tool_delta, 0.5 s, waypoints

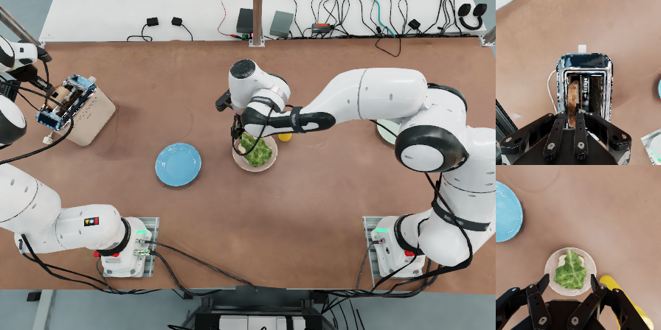R -18 899 455, 1 100 -1, 66 0 75, 88. L -785 825 585, 0 100 0, 88 0 -47, 16. Camera 1042, -2 95 32, 100 2 0

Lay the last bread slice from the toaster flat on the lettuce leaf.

R501500499500500500501 L499502501498500500484
